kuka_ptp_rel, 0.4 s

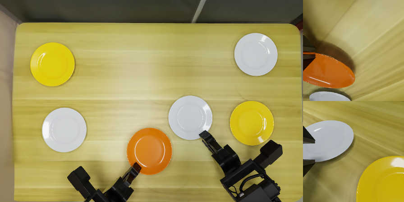R joints 50 -6 -12 -132 -94 39 -35, 208 -172 47, 53 37 -76, -62 -45 -65, 27. L joints 59 19 -18 -134 74 15 29, 110 49 34, 45 -45 -77, 54 -54 64, 5. Camera 295 4 703, 4 -1 -100, 1 -100 1

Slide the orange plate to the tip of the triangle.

R: PTP_REL {A1 0.93, A2 -5.04, A3 2.90, A4 1.30, A5 -0.56, A6 -5.53, A7 2.17}
R: GRIP(26.0)
L: PTP_REL {A1 0.00, A2 0.04, A3 -0.03, A4 -0.01, A5 -0.03, A6 -0.08, A7 -0.03}
L: GRIP(1.3)
